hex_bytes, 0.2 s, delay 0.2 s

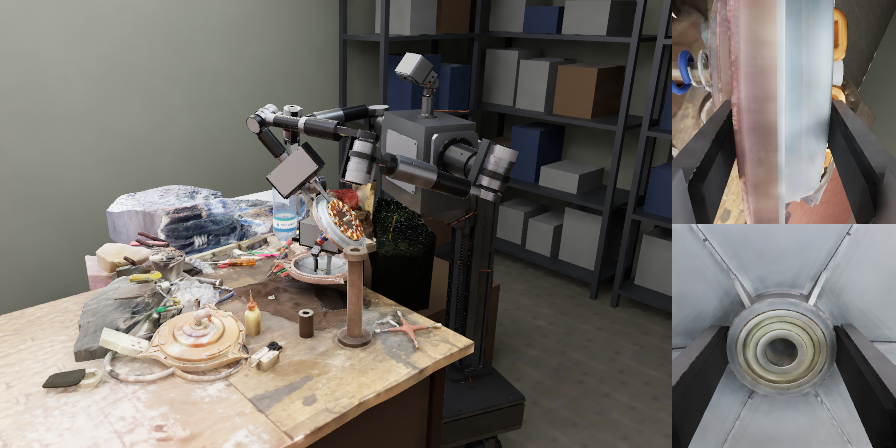R -45 816 1795, -1 100 0, -87 -1 50, 40. L -37 527 1621, 65 73 -19, 71 -68 -20, 31. Camera 866, 0 34 94, 100 0 0

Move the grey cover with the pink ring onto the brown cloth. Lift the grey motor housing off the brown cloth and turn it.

7DF78F8658017FD71AFFF8078027FD800800800FFF
